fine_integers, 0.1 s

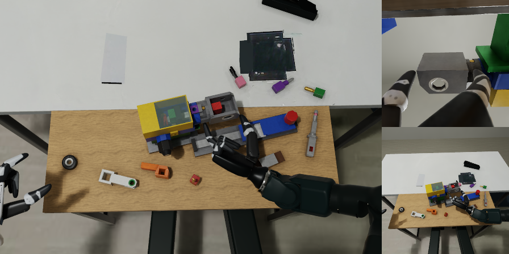R 475 -34 103, 96 24 14, -25 97 4, 77, tips 12 48 189, 30 141 188, 7 87 132, -14 98 127, -34 112 121. L 324 350 228, 57 -82 0, 70 48 53, 67, tips 8 85 191, -3 153 195, 15 94 146, 37 102 140, 57 114 131. Camera 180 39 1017, 29 0 -96, 1 -100 0
47540,-3402,10300,-1493,14217,2357,7740,1180,4849,18900,2952,14056,18759,706,8724,13166,-1444,9814,12692,-3376,11207,12093,32382,35029,22806,10977,11413,-3163,6718,786,8512,19145,-278,15312,19527,1520,9406,14601,3702,10193,13958,5709,11357,13139

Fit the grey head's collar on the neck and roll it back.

47529,-3606,10004,-1571,14215,2287,8495,1192,4751,18888,2991,14162,18742,706,8724,13164,-1439,9816,12678,-3375,11208,12090,32386,35021,22792,10994,11422,-3167,7066,800,8590,19115,-265,15265,19535,1520,9406,14601,3702,10193,13958,5710,11357,13141
